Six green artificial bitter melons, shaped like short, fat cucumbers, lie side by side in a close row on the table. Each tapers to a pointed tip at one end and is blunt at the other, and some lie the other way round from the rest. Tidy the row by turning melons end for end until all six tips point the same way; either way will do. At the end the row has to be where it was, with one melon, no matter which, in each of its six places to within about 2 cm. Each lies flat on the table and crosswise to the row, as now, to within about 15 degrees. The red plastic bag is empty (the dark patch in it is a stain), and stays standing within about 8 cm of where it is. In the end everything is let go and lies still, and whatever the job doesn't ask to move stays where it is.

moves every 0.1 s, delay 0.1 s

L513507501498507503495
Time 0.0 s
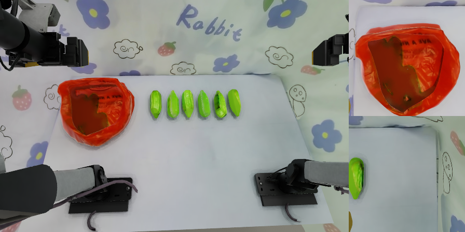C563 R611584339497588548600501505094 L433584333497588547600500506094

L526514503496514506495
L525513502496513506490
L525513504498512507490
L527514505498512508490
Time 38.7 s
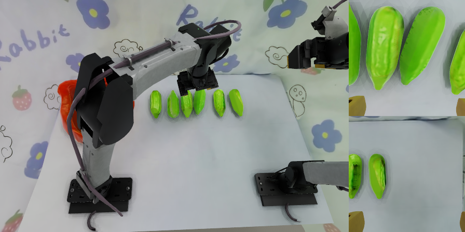C563 R596592343493590542600505506072 L523627343511597520596485522069

R469529507493508501490 L461455497508488493500
R468529508493508501490 L460456496508488493500
R468530507493508501490 L459457494508488494500
R468530507494508501493 L459458494508488494500
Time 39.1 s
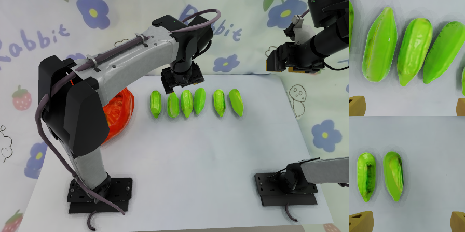C563 R584601345492593536600508502057 L510620342510597523593483531069

R468530507494508501500 L459459494508488494500
R468529506494507500500 L458460493508488495500
R468530506493507500500 L458461493508489495500
R467530507494507500500 L459462493508489495500
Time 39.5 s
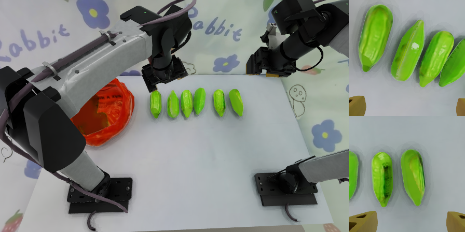C563 R572609348491595531599510498053 L496613341507596526589482541069

R466528508494507500500 L458463493509489495500
R466526509495506500500 L459464492509490495500
R465523511496506501500 L459465491509491495500
R463519513498506502500 L459465490508492496500
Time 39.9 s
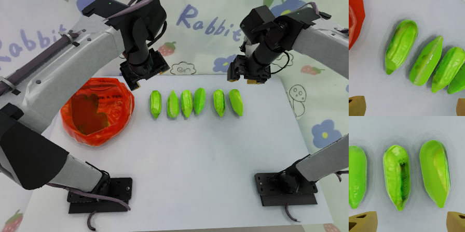C563 R561620349493597522599509493053 L483607340505595529584480551069

R462519512498506502500 L460466490508492496500
R461520511497505503500 L461467490509493496500
R460521511497505503500 L462466490509493495500
R459521511496505503500 L463466489509494495500
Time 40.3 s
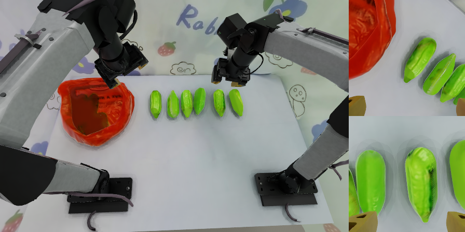C563 R550628352493598518599509489053 L468602339501595531577479560069

R463517509496505503500 L464466489510494495500
R468515507496505503500 L465464490511495496500
R472513505496505503500 L466461490512495496500
R481507503497504502500 L467460492512495496500
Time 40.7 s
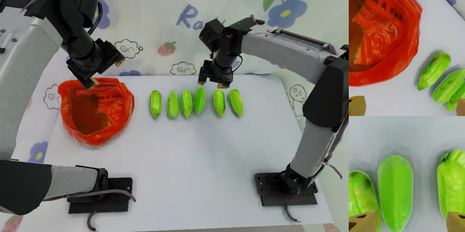C563 R540635355492599514598510484053 L453598336499595531570478568069

R488504501498502502500 L471461492513496496500
R493500500 L476464493513497497500
R494499500 L482466493512499497500
R495499500 L490468494512500498500
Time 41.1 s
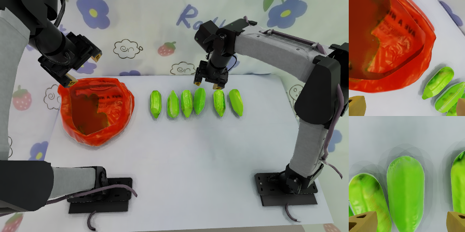C563 R537636356491599512598511482053 L441593335497594533564476573069

R495499500 L493470495512500498500
R495500500 L495472495511499498500
R497501500 L495472494511498498500
R499501500 L496473495511499499500
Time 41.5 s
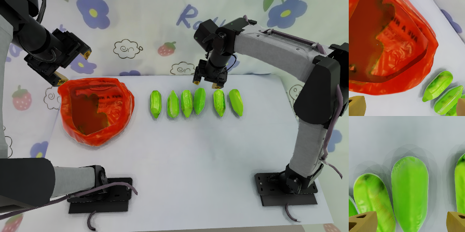C563 R536636356490599513598512482053 L436591335498594535561474574069

R499501500 L497475495511499499500
R500500500 L497474495511499499500
L497474495511498499500
L498474495511498499500
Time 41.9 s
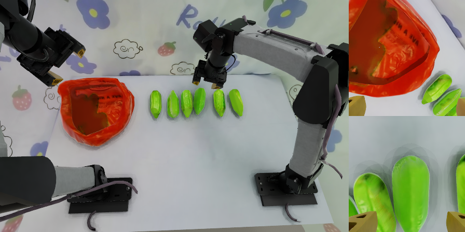C563 R536636356490599512598512482053 L433590334497593536559472576069

L502475496510499500500
L504476496510500500500
L505477496510501500500
L505478496509501500500
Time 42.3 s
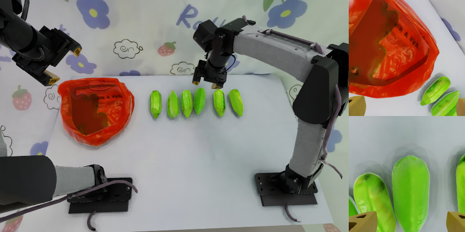C563 R536636356490599512598512482053 L432589334497593537558471577069

L505478496509501500500
L505478496510501500500
L504481496509500500500
L503486498506500500500
